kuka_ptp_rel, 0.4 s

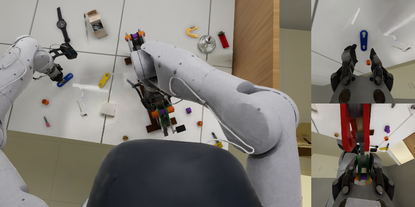R joints 31 -103 -49 -69 68 28 69, 350 19 196, -27 -12 -95, 40 -92 0, 33. L joints 18 -40 -2 -55 21 -34 -59, 456 454 52, 0 1 -100, -66 -75 -1, 38. Camera 177 14 1030, 21 2 -98, 11 -99 0

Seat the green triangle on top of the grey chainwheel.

R: PTP_REL {A1 -0.50, A2 -0.26, A3 -0.16, A4 0.42, A5 -0.06, A6 -0.02, A7 -0.13}
R: GRIP(22.2)
L: GRIP(38.8)
